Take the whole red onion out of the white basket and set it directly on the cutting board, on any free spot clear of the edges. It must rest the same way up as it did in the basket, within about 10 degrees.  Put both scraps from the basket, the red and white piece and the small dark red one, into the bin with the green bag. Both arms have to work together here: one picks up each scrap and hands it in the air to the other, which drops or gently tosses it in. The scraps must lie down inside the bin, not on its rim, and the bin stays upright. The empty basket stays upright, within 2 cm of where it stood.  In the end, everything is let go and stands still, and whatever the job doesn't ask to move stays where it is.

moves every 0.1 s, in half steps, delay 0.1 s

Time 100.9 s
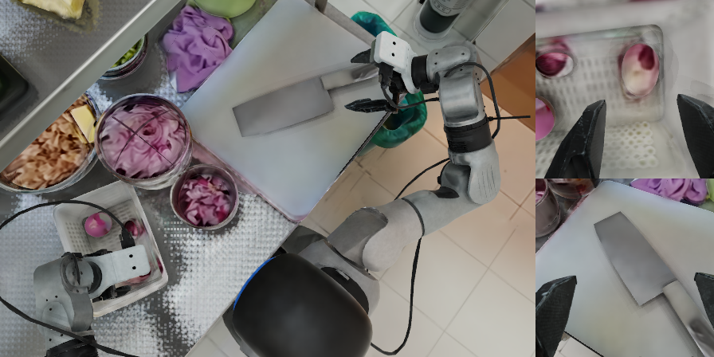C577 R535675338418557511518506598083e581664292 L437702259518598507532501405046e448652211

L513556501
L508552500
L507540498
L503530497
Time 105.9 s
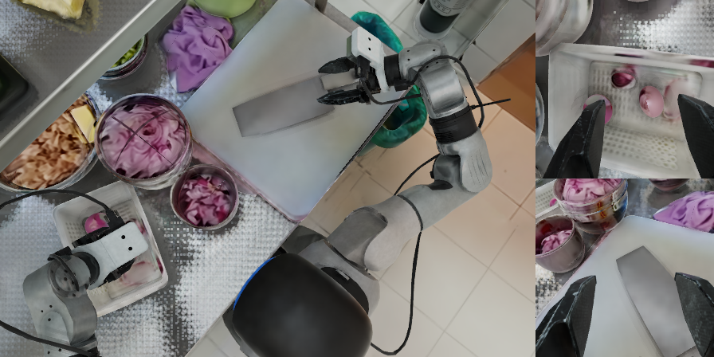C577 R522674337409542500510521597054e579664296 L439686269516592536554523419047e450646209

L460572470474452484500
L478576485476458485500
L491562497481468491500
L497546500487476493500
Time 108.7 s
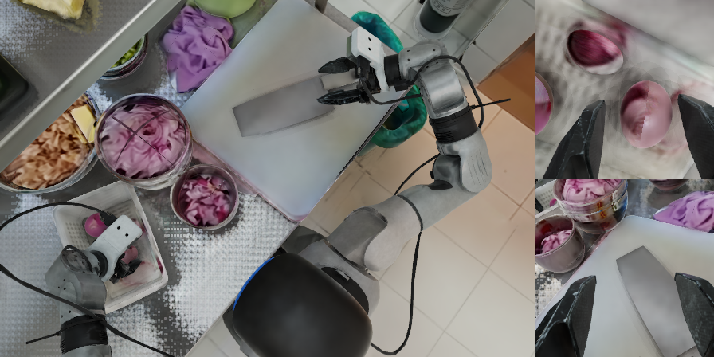C577 R522674337409542500510521597054e579664296 L434714268518596523578500437047e446655217

L496504490
L497502494
hold
hold
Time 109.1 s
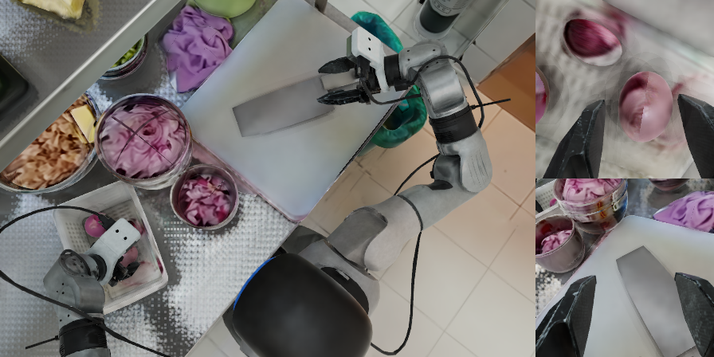C577 R522674337409542500510521597054e579664296 L433715266518596523578501437047e446656216

hold
L500500500500502500460
L500500500500502500460
L499500499500500500467
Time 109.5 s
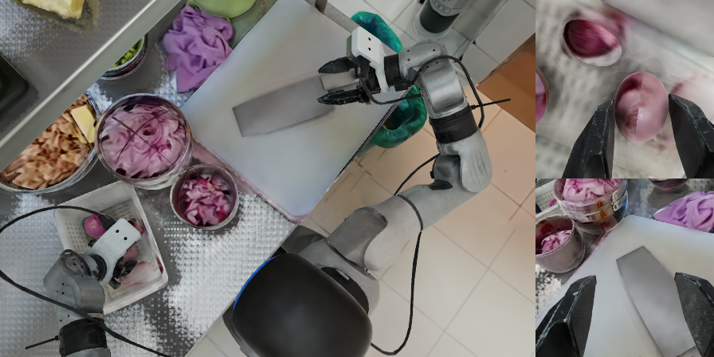C577 R522674337409542500510521597054e579664296 L433715266518596523577501436033e446656216

L500500500500500500467
L500498500500500500467
L499478501
L497458503503502500490
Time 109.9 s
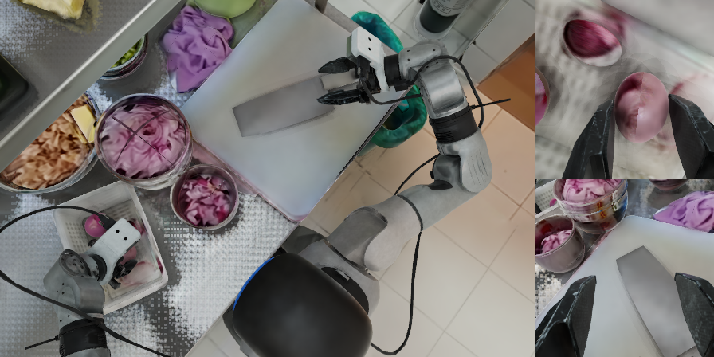C577 R522674337409542500510521597054e579664296 L433714266518596523577501436033e446655216

L492414509506502503490
L490380513509504503490
R493500499497498503500 L508364524519510507490
R484498496496498504500 L526368531524516509490
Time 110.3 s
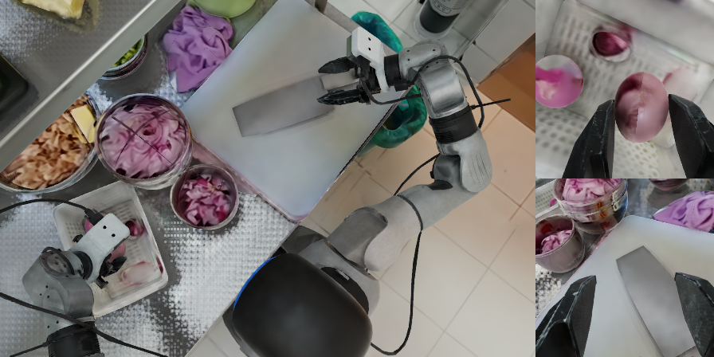C577 R521674337409542500509521597054e579664297 L432699268517595526576505435033e448649215

R469498495490496513500 L568396545537526513490
R457498492486494517500 L600420560546534516490
R449500490482492519500 L620448574553538520490
R449500490482492519500 L626460585554540521490e497508500
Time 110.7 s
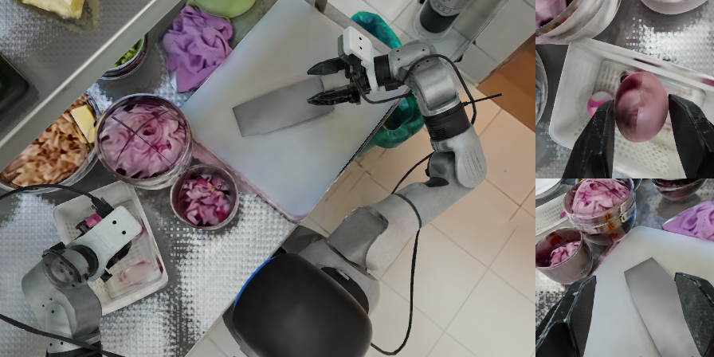C577 R516673336406535495505527596054e577665299 L442681276513588545564528428033e451644211

R447500491481492520500 L620470598554538521490e488516530
R447500491481492520500 L607470608554534521490
R446500490481492520500 L593468620551532521490
R446500490482492519500 L581474624550530520490
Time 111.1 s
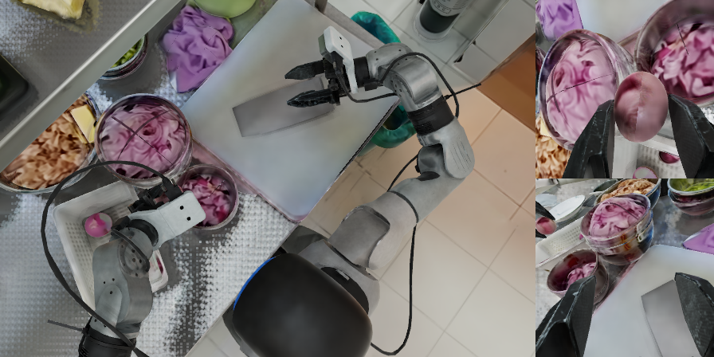C577 R506673334403522487497538593054e574668302 L463677293516573567542556429033e450646217

R446500490482492519500 L567478630546526519490
R447500491481492520500 L555476633547522517490
R452500493483494520500 L544478625543520516490e521544594
R455500493483494517500 L537482615539518515490e527548584
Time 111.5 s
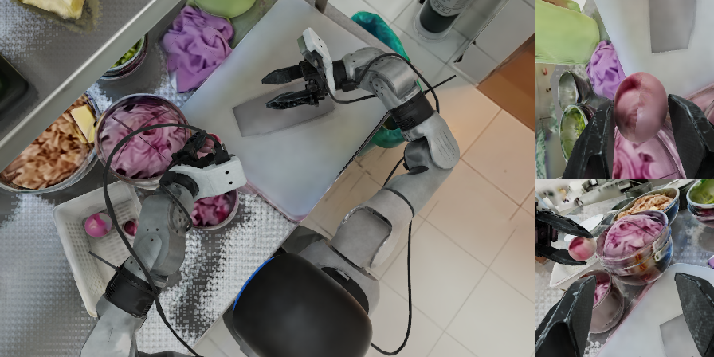C577 R497672333402509481487546588054e569671306 L478675316523556579523576439033e451649234

R467500494488496513500 L522476587533512512490
R477498495492496509500 L513472562524508509490
R487498496496498507500 L504480531514502505490
R491492497 L503488514507502501490
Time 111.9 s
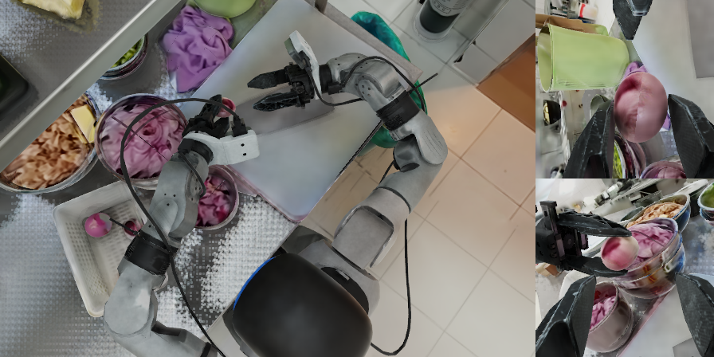C577 R492673332402502479483552584054e567674307 L483674330527545585513586450033e455655245

R496492499 L500490503
R496490499 L503492503
R496490499 L504494501
R497490497 L501494501
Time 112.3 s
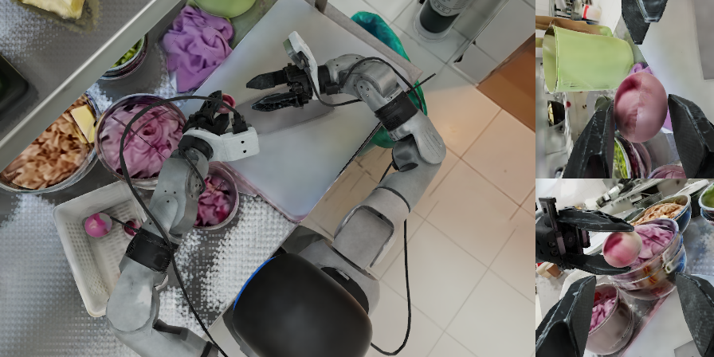C577 R491674332402501479482552583054e566675308 L483673331527544586512587452033e456655246

R499492499 L503494500
R499494499 L504494501
R499496499 L501494501
hold
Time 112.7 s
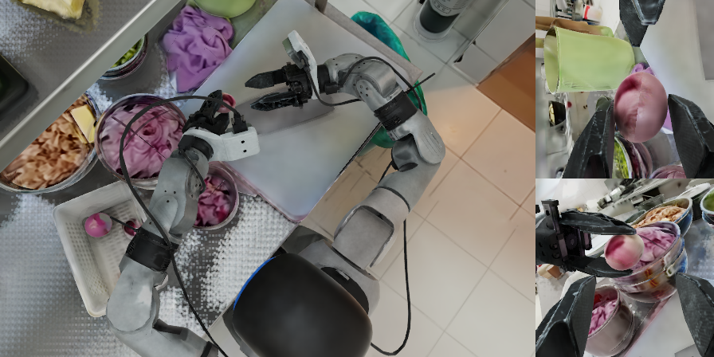C577 R491673332402500479481552584054e566675308 L483673331527544586512587452033e456655246

hold
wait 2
R490496493501504496500
R481492488503510494500
R467488480503514491500
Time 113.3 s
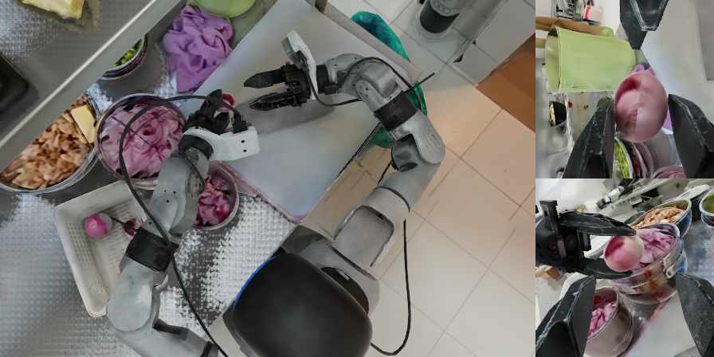C577 R490672331402501480483551584054e566675308 L483673331527543586513587452033e456655246

R457488478501516490500
R453494483501514490500
R452502487501510493500
R462510494500506494500e472522512
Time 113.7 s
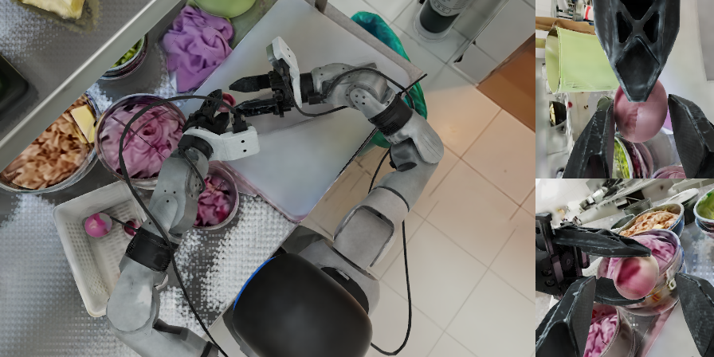C577 R483670329401505489493550587054e565675308 L483673331527543586513587452033e456655246

R472512498498506496500e475524509
R489516500498504493500
R497514500501502493500
R500510500
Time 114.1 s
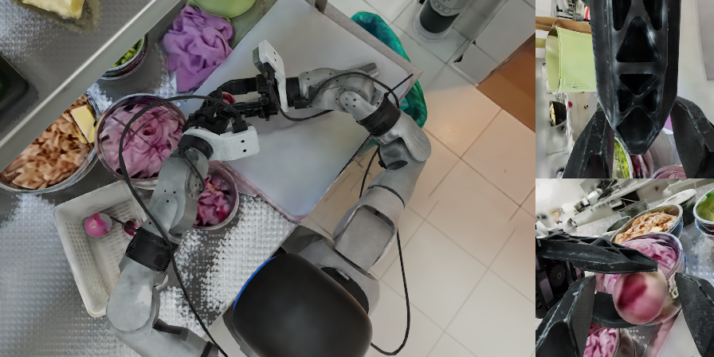C577 R478670328401506492496550586054e561678310 L483672331527543586513587452033e456655246

R500508500
R500508500
R500506500
R500506500
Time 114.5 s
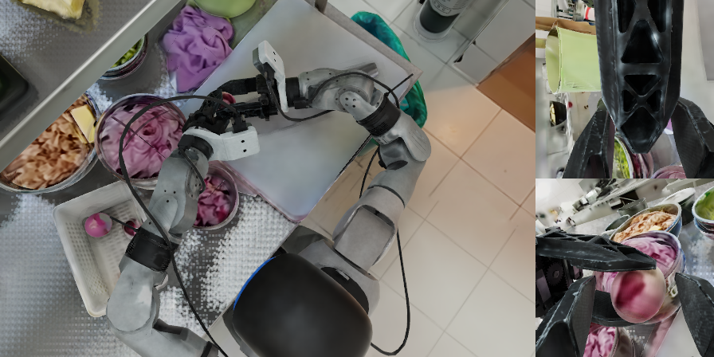C577 R478671328401507492496550587054e561678310 L483672331527543586513587452033e456655246

hold
hold
hold
hold
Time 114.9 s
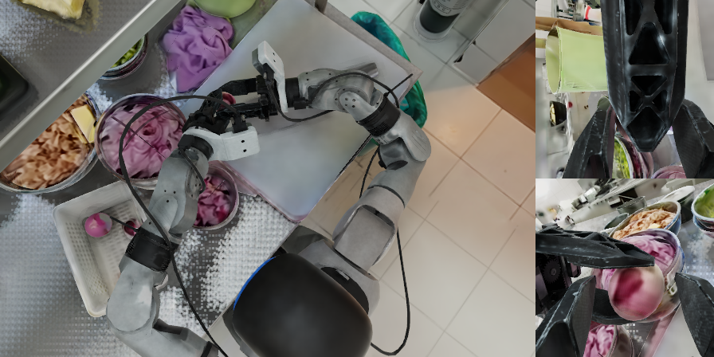C577 R478671328401508492497550587054e561678310 L483672331527543586513587452033e456655246

R500500500500500500460
R500500500500500500460
R500500500500500500461
R500498497500498500469
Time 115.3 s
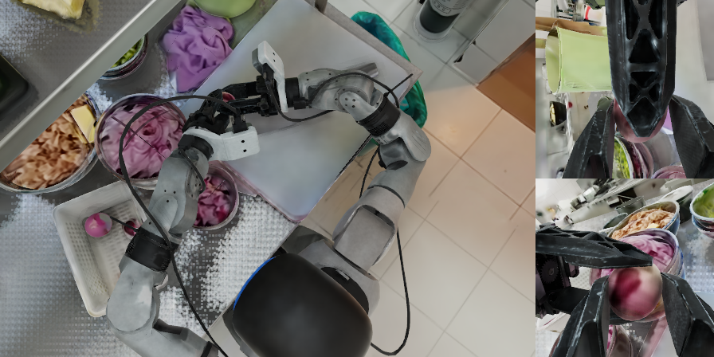C577 R478671328401508492497550587032e561678310 L483672331527543586512587452033e456655246

R500498497500498500469
R500498497500498500469
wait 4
L500502500500500500521
L500502500500500500521
L500502500500500500517
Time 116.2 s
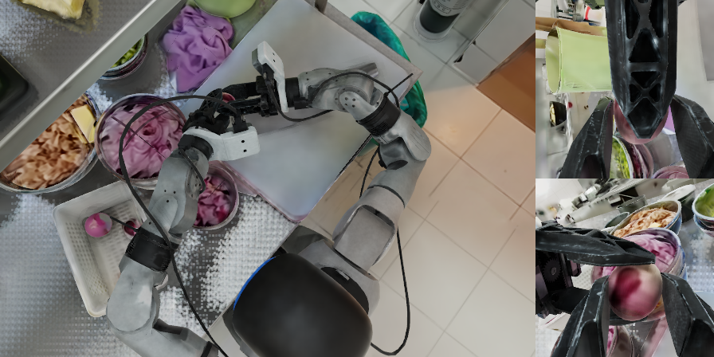C577 R478671328401508490496550587032e561678310 L483672331527543586512587452043e456655246

R500502506
R500502506
R499500504
hold
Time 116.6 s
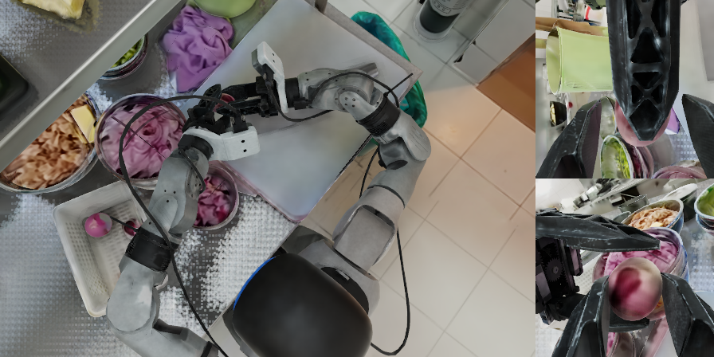C577 R478671328401508490496550587032e562678310 L483672331527543586513587452053e456655246

R520498505 L494492480
R543496508500502500490 L489484462
R580496526497514494490 L471478423489498500500
R603496543494522492490 L462476395477498498500
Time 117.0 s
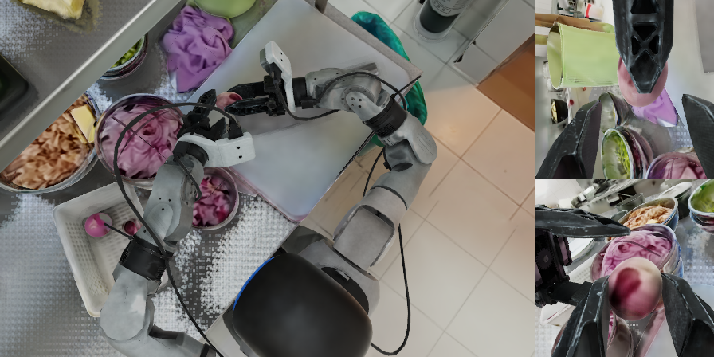C577 R483673329401510493499551586032e565677308 L480671327526544586512587452053e454654241

R613496564491536486490e543492466 L446492377459498500500
R611496581490546485490e531492474 L446514374445500497500
R615510588487552479490 L438524377438500496500e490492435
R619520589484554476490 L432528377435498496500e492500448
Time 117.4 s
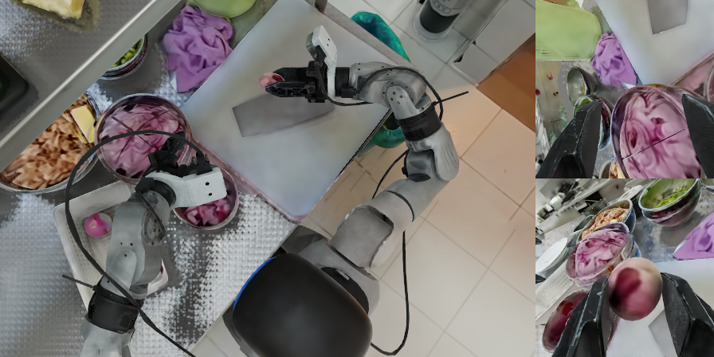C577 R502674341403519514522555580032e572675302 L468670306523564573514572432053e449648226

R624520585484556476490 L421530383435492496500
R626522579481558476490 L410532386435488499500
R630528572480562475490 L397546405432480499500
R632530565478562476490e508482494 L386558419432474499500
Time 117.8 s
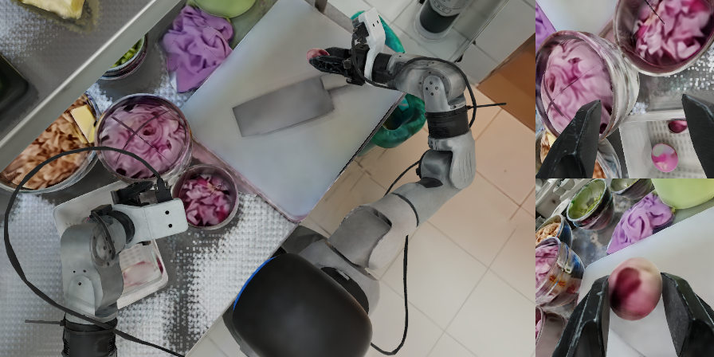C577 R524679356417537542556556561032e576670299 L454676286521587544519540410053e448648220

R634532556477562478490 L391584446442472500500
R637534553477562475490 L400606465450474500500
R640538548475564474490 L429618485465482499500
R642542545474566475490 L448616494477488501500
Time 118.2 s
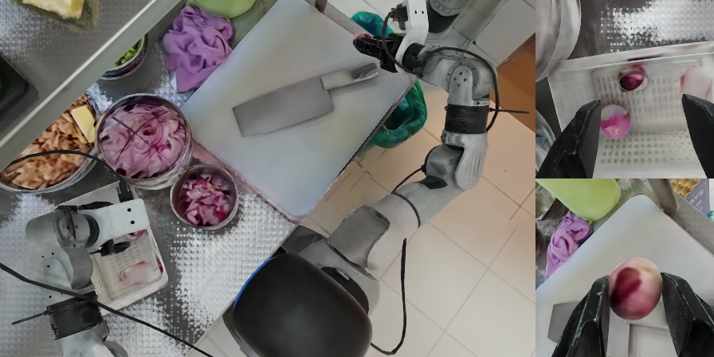C577 R547684367444554563581551528032e577666299 L438692278518597515532509406053e448652227

R634542537474562478490 L466586498490492502500
R627542532475558479490 L477558501494496503500
R599536520480544483490 L484526499
R578532511486534486490 L491510497
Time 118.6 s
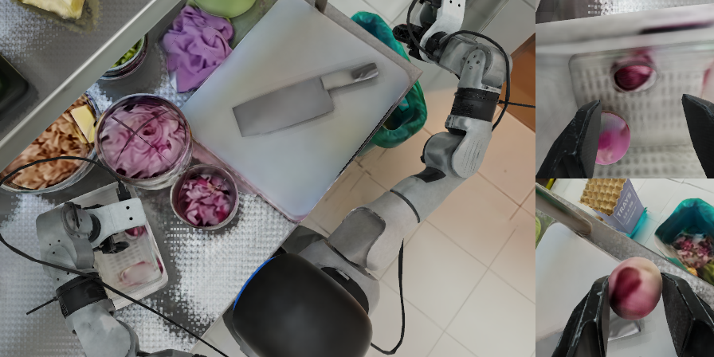C577 R568689374475567570590542492032e574660302 L433707278517598509535502406053e448659233

R547524500490518490490 L494502494e503488506
R527516495493508493490 L497502494e503488503
R515510495494504494490 L498502496
R510508496
